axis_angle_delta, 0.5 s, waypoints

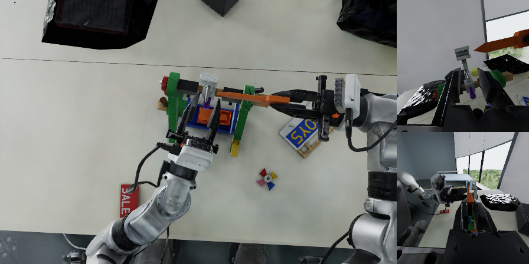R 342 -87 275, 4 100 1, 100 -5 1, 9. L 341 21 246, 94 -25 25, -19 -96 -22, 29. Camera 145 19 834, 24 2 -97, 10 -100 0

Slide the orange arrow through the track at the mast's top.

right position: 2.3 -0.5 -0.3; rotation: -0.22 0.69 -0.69 2.2; gripper: 0.0
left position: 0.3 0.5 -2.5; rotation: -0.50 0.77 0.40 21.6; gripper: 2.7
